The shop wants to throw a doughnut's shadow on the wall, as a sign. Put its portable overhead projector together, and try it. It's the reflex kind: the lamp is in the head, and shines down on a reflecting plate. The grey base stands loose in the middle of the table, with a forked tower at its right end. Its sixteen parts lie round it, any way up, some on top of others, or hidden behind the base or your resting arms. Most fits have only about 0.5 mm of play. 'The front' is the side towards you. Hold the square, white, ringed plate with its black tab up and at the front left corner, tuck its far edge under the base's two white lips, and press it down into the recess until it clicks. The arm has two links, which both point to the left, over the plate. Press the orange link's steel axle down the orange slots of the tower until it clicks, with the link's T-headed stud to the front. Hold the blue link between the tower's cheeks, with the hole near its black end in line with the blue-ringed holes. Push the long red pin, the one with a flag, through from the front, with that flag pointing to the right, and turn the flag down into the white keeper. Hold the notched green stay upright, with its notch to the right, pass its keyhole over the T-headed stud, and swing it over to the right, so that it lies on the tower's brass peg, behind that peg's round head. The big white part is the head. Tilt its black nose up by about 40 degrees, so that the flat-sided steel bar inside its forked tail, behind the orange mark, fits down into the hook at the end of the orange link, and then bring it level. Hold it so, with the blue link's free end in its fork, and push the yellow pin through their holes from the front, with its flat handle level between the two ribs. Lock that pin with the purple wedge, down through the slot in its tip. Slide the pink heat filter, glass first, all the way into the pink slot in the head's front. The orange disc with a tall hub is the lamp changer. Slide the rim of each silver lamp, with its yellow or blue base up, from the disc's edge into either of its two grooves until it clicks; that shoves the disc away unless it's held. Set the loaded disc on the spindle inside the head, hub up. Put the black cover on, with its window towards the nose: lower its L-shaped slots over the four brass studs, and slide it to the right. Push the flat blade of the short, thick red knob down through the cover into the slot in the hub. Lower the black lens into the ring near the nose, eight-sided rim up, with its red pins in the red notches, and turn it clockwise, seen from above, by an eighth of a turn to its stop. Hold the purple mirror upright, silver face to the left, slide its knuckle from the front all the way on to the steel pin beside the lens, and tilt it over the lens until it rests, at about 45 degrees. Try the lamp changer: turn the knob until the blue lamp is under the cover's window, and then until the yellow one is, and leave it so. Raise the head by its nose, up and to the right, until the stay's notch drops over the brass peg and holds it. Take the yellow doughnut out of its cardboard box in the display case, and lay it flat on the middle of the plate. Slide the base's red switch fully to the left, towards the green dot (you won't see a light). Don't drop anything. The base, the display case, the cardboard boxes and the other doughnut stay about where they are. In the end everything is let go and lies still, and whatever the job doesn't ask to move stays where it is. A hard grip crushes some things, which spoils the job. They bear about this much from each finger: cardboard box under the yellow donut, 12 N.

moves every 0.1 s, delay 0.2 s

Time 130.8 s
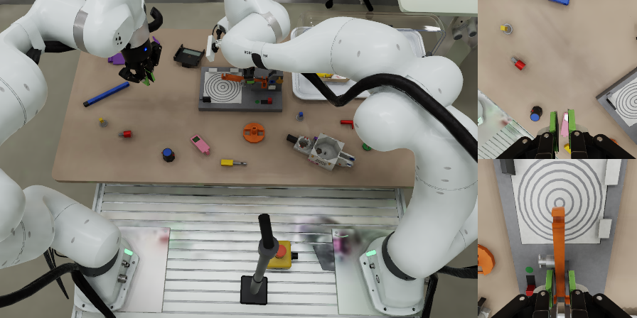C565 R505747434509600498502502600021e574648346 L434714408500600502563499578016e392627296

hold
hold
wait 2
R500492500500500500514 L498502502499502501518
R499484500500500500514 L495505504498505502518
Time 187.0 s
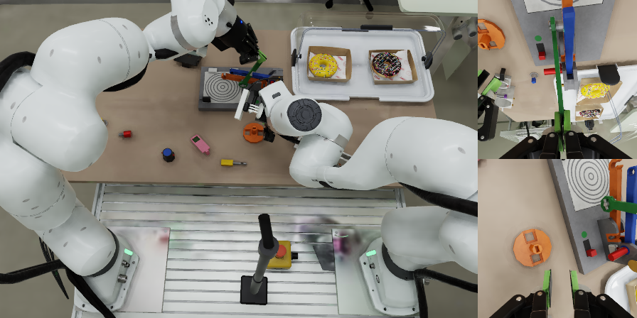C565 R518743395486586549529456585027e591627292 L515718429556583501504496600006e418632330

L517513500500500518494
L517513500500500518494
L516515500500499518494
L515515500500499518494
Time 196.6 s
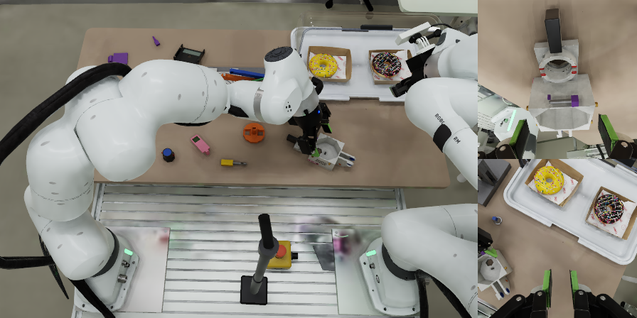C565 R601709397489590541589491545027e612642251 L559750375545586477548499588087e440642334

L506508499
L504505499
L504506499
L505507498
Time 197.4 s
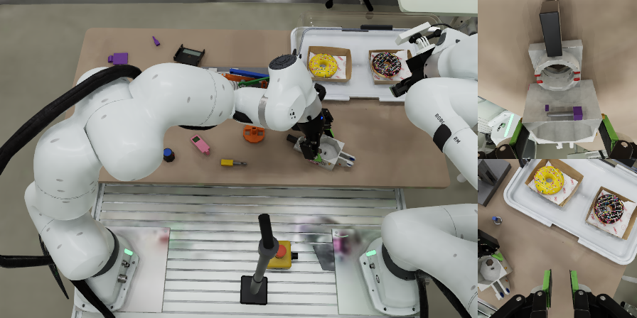C565 R601709397489590541589491545027e612642251 L561756374544587477548499588087e443645335

hold
L501500501500500499460
L500500501500500499460
L500500500500500500460
L500500500500500500460
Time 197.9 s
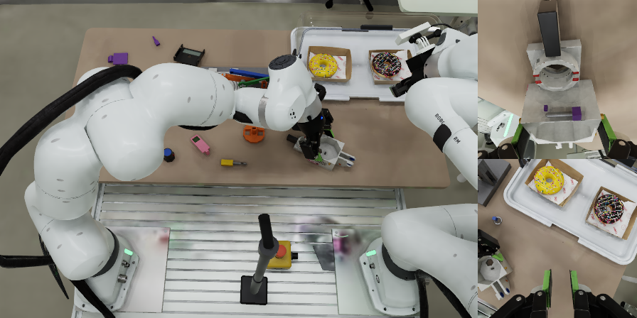C565 R601709397489590541589491545027e612642251 L561756374545586477548499588079e443645335

L500500500500500500460
L500500500500500500460
R493502498499503501513 L500493500
R485505495497506503513 L500485500
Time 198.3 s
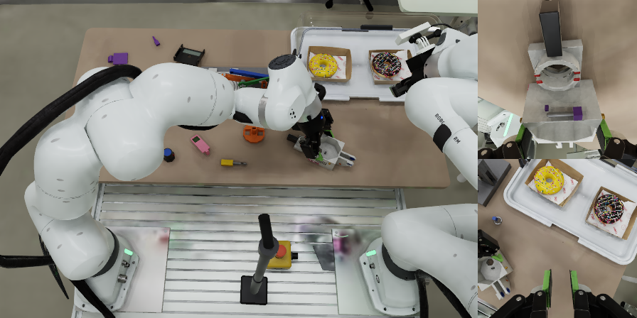C565 R601709397489590541589491545027e612642251 L561756374545586477548499588079e443644335

R475508493496509504510 L491475502
R470509492496512506500 L482472504500501500490
R467510491496513506500 L472478507501502501490
R467510491496512506500 L470484508502502500490
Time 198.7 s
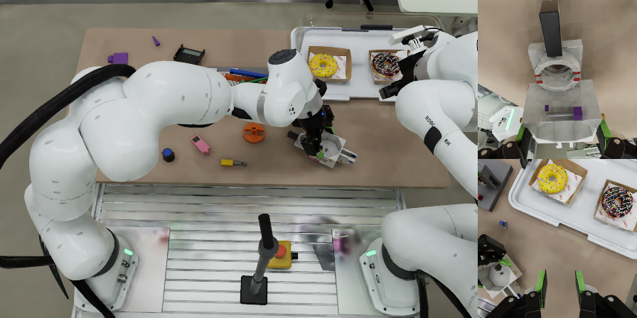C565 R594711395488592538593497536040e611642251 L560750375545586477548499588079e440642333

R468510492496512506500 L470488508502502500490
R467510492495513506500 L468489508501502500490
R468510492495513505500 L469488508501503500490
R467509492495512505500 L469488508
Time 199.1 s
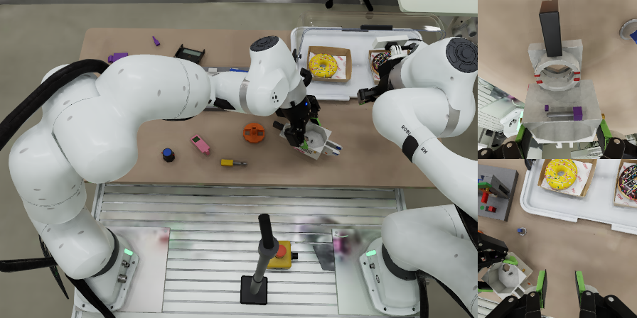C565 R581715391486593535598508518040e609642251 L548744379544587478550497586079e432637330

R467509492496512505500 L469489507501502499490
R467510492495513505500 L469489507501502499490
R467510493495513505500 L469489508501502500490
R467509493495513505500 L470488508501502500490
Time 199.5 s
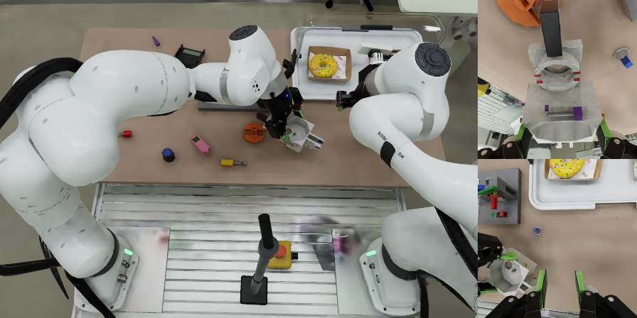C565 R567719388485594531599516499040e607641253 L535740383543588478553496585079e425633327

R467509492496513505500 L470489508502503500490
R467509491496513504500 L469489507502503500490
R467509491495513504500 L469490507
R467510493495513505500 L470489508501502499490
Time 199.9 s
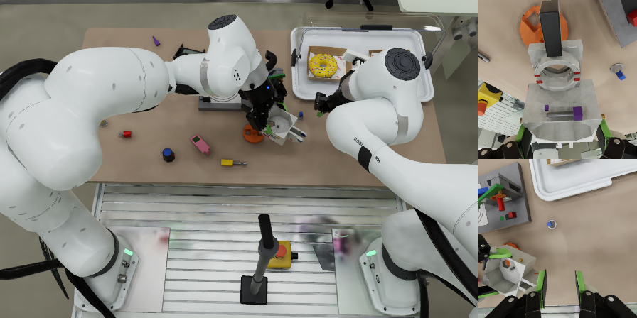C565 R552724384484595527594523476040e603638257 L521736387542588478557494582079e418630323

R468510493495513505500 L470489508501503499490
R468510493495513504500 L470489507
R467508492495513503500 L470489507501502500490
R467508493495513504500 L471490508502502500490
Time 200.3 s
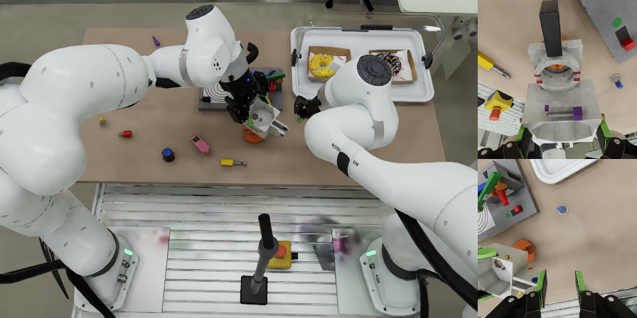C565 R539728380482596522586526457040e600636261 L509732391541588478559493581079e412628320

R468510493495513504500 L471490507502502500490
R468510492495513503500 L471489507501503500490
R467509492495513503500 L471489507
R467509493495513503500 L471490508501502500490
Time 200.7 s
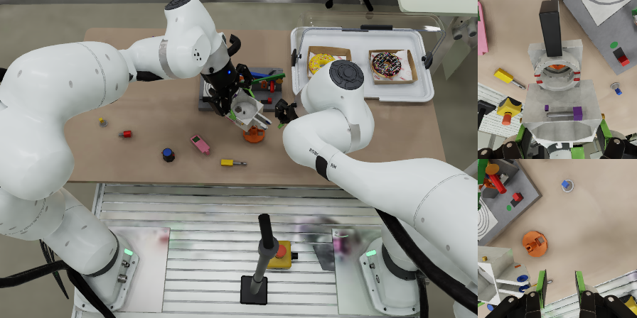C565 R528731377481596519576527441040e596634265 L498729394540589479561491579079e408627317

R468510493495513503500 L472490507502502500490
R467510493495513503500 L472489506501502500490
R467508492495513503500 L472489506501502499490
R467509492494513503500 L472490508501503499490
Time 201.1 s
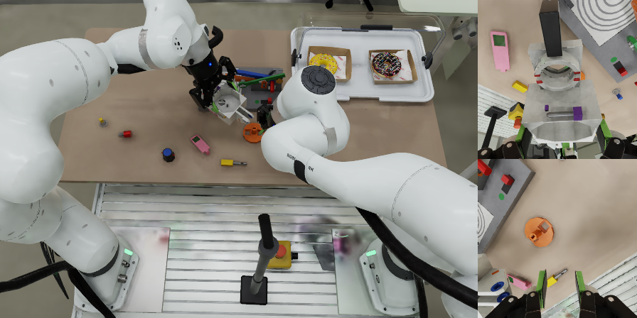C565 R513736374479597515560524424040e590633272 L485725398539590480563490577079e403626314

R467510492494514503500 L473490507
R467510493495514503500 L474490506501502500490
R468511493495513502500 L474490507502502500490
R468512492495513502500e490496528 L474490507501502500490
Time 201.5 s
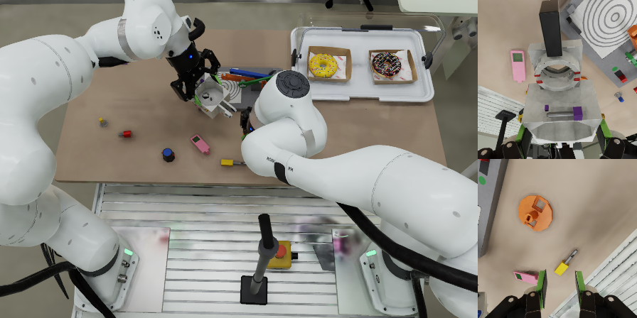C565 R499740370477597511542519412040e585631280 L474722402539590480566488574079e400626312

R474511496494514502500e492496530 L474490506501502500490
R480510498494514502500 L476490506
R490506500496509501500 L486493503501502500490
R494505499497508501500 L488494503
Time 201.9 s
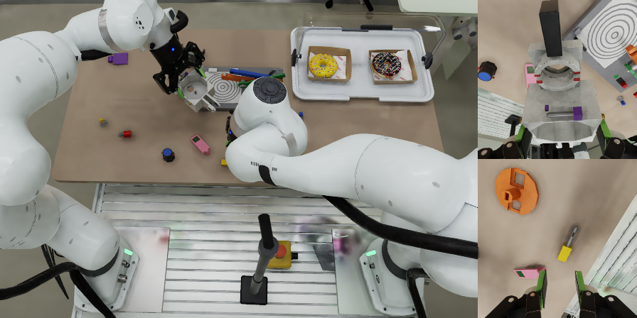C565 R489745368476597506523512403040e582630288 L463719405538590481567487573079e398626310

R497505499496510501500 L489495504
R497506500496510501500 L486494504
R497503501497506501500 L490495502500501499490
R498502500498505501500 L494495501
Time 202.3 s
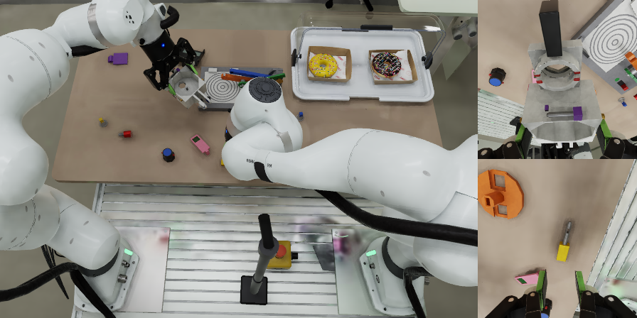C565 R488747367476597504510507401040e580631291 L458718407537591480568487572079e397626310

R498503500497506501500 L494495502
R498504500498506501500 L492495502501501500490
R498503500498506501500 L493496501
R498502500498506501500 L494496501
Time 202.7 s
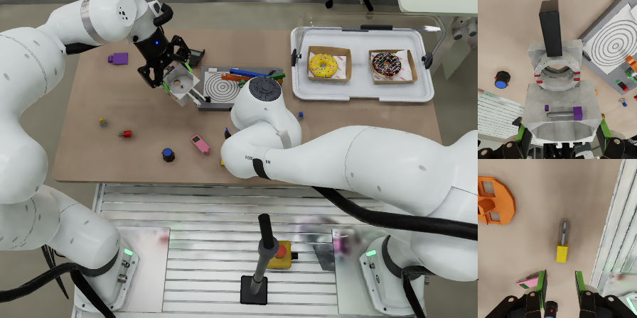C565 R488748367475597503503503400040e579631293 L455717408537591480569487571079e397626310

R498503500497505501500 L494496501
R498502501498503501500 L496496501
R498499501 L499496500
R499499500 L500497499
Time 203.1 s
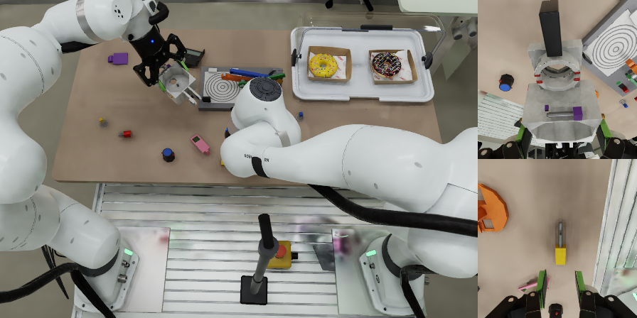C565 R487750367475597501495500400040e579631294 L453717409537591481569487571079e397626309

L500498499
L500498500
L500498500
L500498500
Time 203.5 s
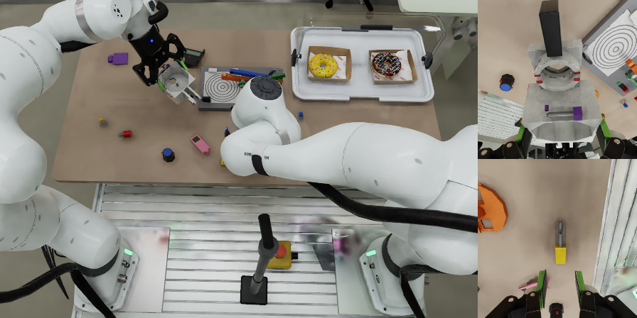C565 R487750367474597501495499400040e579631295 L453716409537591481570487571079e397626309

hold
hold
hold
hold
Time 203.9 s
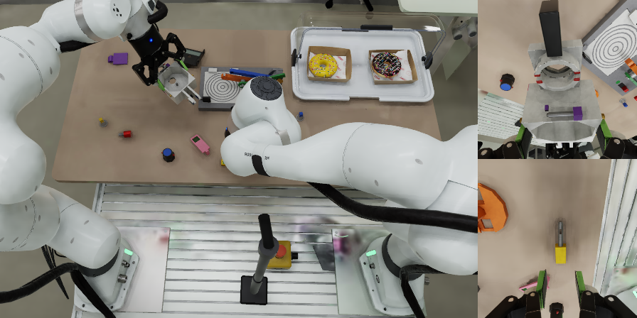C565 R487750367474597501495499400040e578631295 L453716409537591481570486571079e396626309

R497510500
R496519500
R495522501500501501500
R497512502
R496509500
R496509500
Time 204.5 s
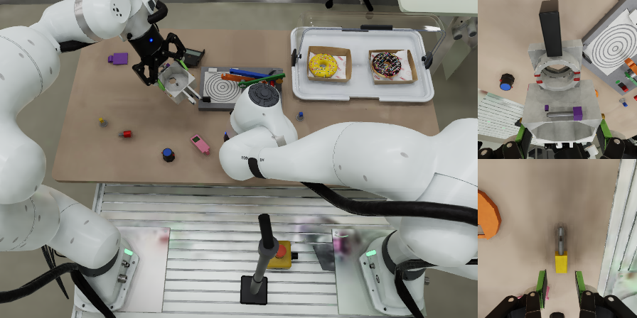C565 R486756368474597501494500400040e576632298 L453716409537591481570486571079e396626309

R496510501
R496508501
R496507500
R497507500
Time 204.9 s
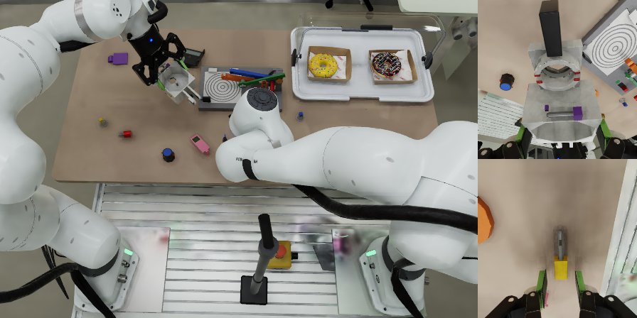C565 R485760368474596501494500400040e572633297 L453716409537591481570486571079e396626309

R497507500
R497506501
R497504501
R498501501
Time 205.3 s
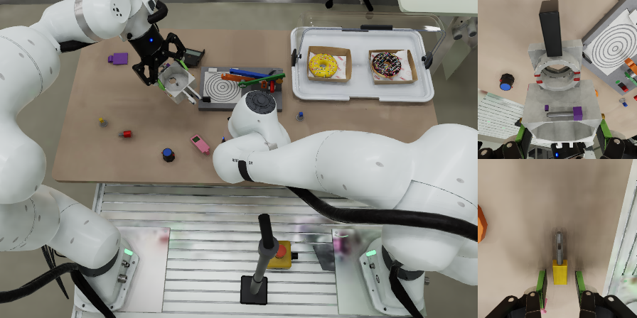C565 R484762367474596501494500400040e570635297 L453716409537591481570486571079e396626309

hold
hold
R499500500500500500460
R499500500500500500460
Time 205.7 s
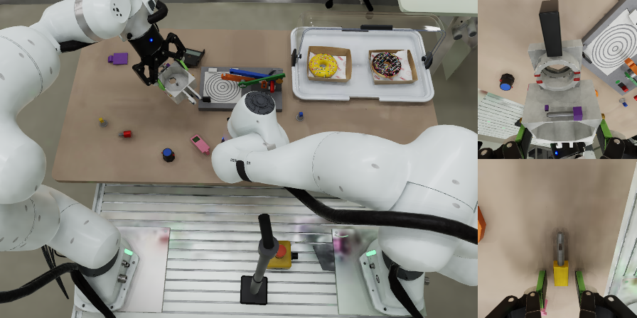C565 R484763368474596502494500400040e569635297 L453716409537591481570486571079e396626309

R500500500500500500463
R500500500500500500474
R500500500500500500482
R500500500500500500482
